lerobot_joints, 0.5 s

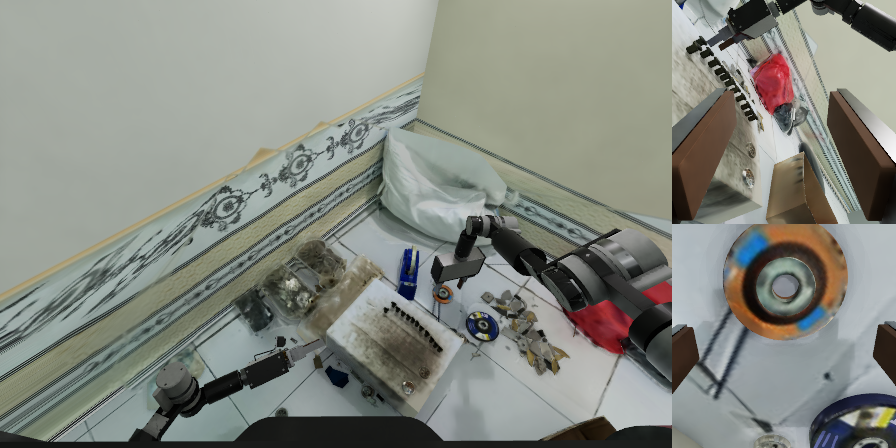R joints 160 -92 -125 12 36 63 -18, 681 -366 63, -6 -2 -100, 23 -97 0, 74. L joints -69 -98 112 -96 -85 44 40, 429 51 237, 43 -90 -1, -38 -19 90, 38. Torso joints 128. Base. Camera 134 -1 998, 67 1 -75, 0 -100 -1
{"right_j1.pos": 159.6, "right_j2.pos": -92.4, "right_j3.pos": -125.2, "right_j4.pos": 11.7, "right_j5.pos": 35.9, "right_j6.pos": 63.5, "right_j7.pos": -17.7, "right_grip.pos": 100, "left_j1.pos": -69.5, "left_j2.pos": -97.7, "left_j3.pos": 111.8, "left_j4.pos": -95.6, "left_j5.pos": -85.3, "left_j6.pos": 44.5, "left_j7.pos": 40.0, "left_grip.pos": 51, "t1.pos": 128.5, "forward.pos": 0.0, "left.pos": 0.0, "turn_left.pos": 0.0}

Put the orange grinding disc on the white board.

{"right_j1.pos": 160.3, "right_j2.pos": -92.0, "right_j3.pos": -130.6, "right_j4.pos": 7.2, "right_j5.pos": 40.0, "right_j6.pos": 70.6, "right_j7.pos": -15.8, "right_grip.pos": 100, "left_j1.pos": -67.9, "left_j2.pos": -96.3, "left_j3.pos": 115.5, "left_j4.pos": -103.9, "left_j5.pos": -78.3, "left_j6.pos": 41.8, "left_j7.pos": 30.1, "left_grip.pos": 52, "t1.pos": 91.4, "forward.pos": 0.0, "left.pos": 0.0, "turn_left.pos": 0.0}
